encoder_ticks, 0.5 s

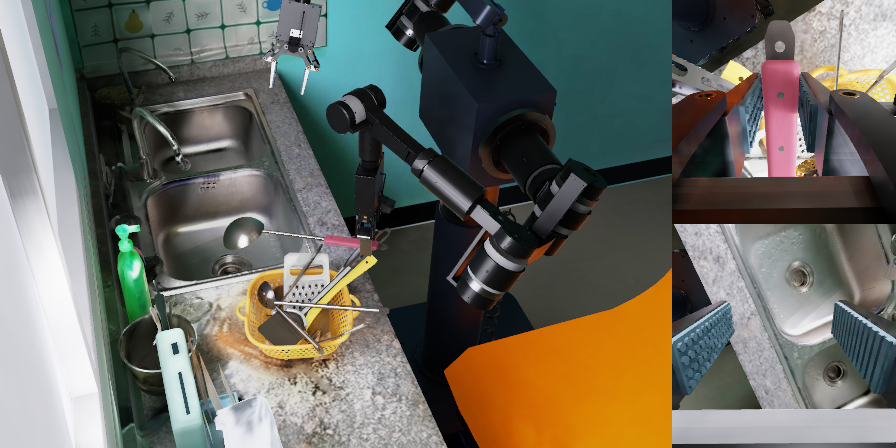R joints 37 26 -101 115 97 -25, 387 -268 299, 27 26 -93, 91 -38 16, 67. L joints -28 54 -93 68 -107 -30, 335 222 202, 1 5 -100, 48 87 5, 22. Camera 767 1508 1439, -20 -73 -66, -96 27 0
2470,2348,897,3354,3148,1762,67,1731,2658,991,2822,832,1706,22

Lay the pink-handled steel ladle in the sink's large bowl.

2373,2597,1065,3375,3029,1639,56,1763,2850,1172,2902,883,2030,0
